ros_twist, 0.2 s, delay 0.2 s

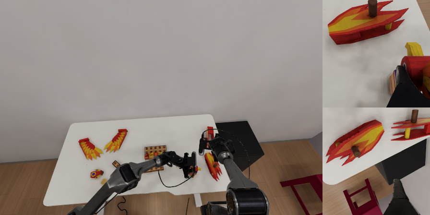R 284 -386 251, 30 -33 -90, 89 -24 39, 39. L 227 -268 110, -12 -69 -71, -98 18 0, 28. Camera -61 -56 1073, 63 -4 -77, -8 -100 -1

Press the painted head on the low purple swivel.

right_twist: {linear: {x: 0.005, y: 0.086, z: 0.059}, angular: {x: -0.10, y: -0.11, z: 0.41}}
right_gripper: {position: 0.039}
left_twist: {linear: {x: -0.006, y: 0.001, z: 0.000}, angular: {x: -0.01, y: 0.03, z: -0.02}}
left_gripper: {position: 0.044}
